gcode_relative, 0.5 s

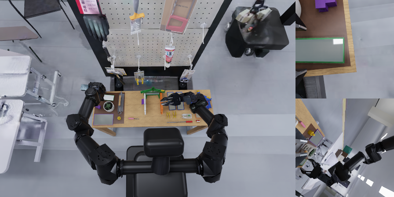R 395 -68 269, -21 98 -5, 83 20 53, 17. L 511 402 113, 0 -1 -100, 99 -12 0, 65. Camera 63 48 1354, 32 -1 -95, -3 -100 0

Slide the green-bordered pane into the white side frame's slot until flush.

T1 G91 G1 X-0.8 Y-0.2 Z0.1 A0.4 B0.3 C-0.3 S15.5
T2 G91 G1 X0.3 Y0.0 Z-1.4 A0.0 B0.0 C0.0 S66.0
